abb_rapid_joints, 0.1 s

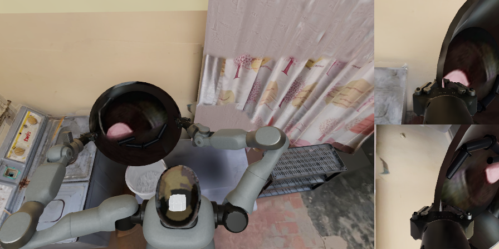R joints -123 -64 75 113 -45 -20 -19, 591 56 516, 72 59 -37, -54 81 24, 12. L joints 15 26 36 -106 -106 22 18, 480 495 505, 82 -25 -52, -14 -96 24, 12. Camera -176 -17 1560, 56 0 -83, 2 -100 2
T_ROB_R: MoveAbsJ [-122.6,-64.1,74.9,112.6,-44.6,-20.5,-18.6], vmax, fine, tool0;
T_ROB_R: g_MoveTo 12.1;
T_ROB_L: MoveAbsJ [15.3,26.5,35.6,-105.9,-106.2,22.1,18.2], vmax, fine, tool0;
T_ROB_L: g_MoveTo 11.9;

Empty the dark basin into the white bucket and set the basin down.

T_ROB_R: MoveAbsJ [-122.4,-64.1,75.3,112.5,-44.7,-20.7,-18.5], vmax, fine, tool0;
T_ROB_R: g_MoveTo 0.0;
T_ROB_L: MoveAbsJ [14.9,26.8,35.5,-105.8,-106.5,21.6,17.9], vmax, fine, tool0;
T_ROB_L: g_MoveTo 0.0;
